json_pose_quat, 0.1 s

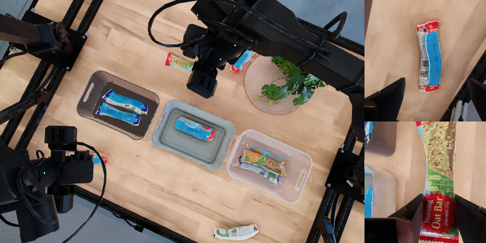R 75 58 115, -22 35 -91, 98 7 -20, 26. L -274 246 104, 3 4 -100, -92 -38 -4, 62. Camera -120 17 697, 9 4 -99, 41 -91 0
{"right": {"position": [0.075, 0.058, 0.115], "rotation": [0.204, -0.679, -0.703, -0.052], "gripper": 0.026}, "left": {"position": [-0.274, 0.246, 0.104], "rotation": [0.024, -0.830, 0.557, -0.004], "gripper": 0.062}}

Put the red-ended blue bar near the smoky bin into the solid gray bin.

{"right": {"position": [0.056, 0.047, 0.115], "rotation": [0.191, -0.679, -0.706, -0.051], "gripper": 0.000}, "left": {"position": [-0.272, 0.248, 0.086], "rotation": [0.025, -0.832, 0.554, -0.004]}}
